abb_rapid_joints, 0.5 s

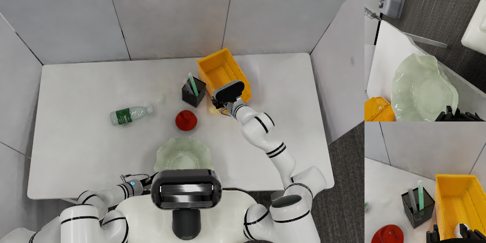R joints 25 108 -104 -100 -157 -68 190, 470 -149 157, 63 22 -74, 41 -91 8, 43. L joints 13 -86 143 116 141 27 -67, 189 79 77, 35 -60 -72, -35 62 -70, 4. Camera -37 1 1313, 34 0 -94, -4 -100 -1
T_ROB_R: MoveAbsJ [24.7,107.9,-103.6,-99.7,-157.2,-67.8,190.0], vmax, fine, tool0;
T_ROB_R: g_MoveTo 43.1;
T_ROB_L: MoveAbsJ [12.5,-85.6,142.5,116.0,141.2,27.0,-66.9], vmax, fine, tool0;
T_ROB_L: g_MoveTo 4.4;

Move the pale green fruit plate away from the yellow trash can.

T_ROB_R: MoveAbsJ [29.8,111.7,-104.1,-82.7,-158.9,-56.0,188.0], vmax, fine, tool0;
T_ROB_R: g_MoveTo 44.1;
T_ROB_L: MoveAbsJ [10.2,-87.4,146.2,107.2,139.0,20.1,-64.2], vmax, fine, tool0;
T_ROB_L: g_MoveTo 39.7;
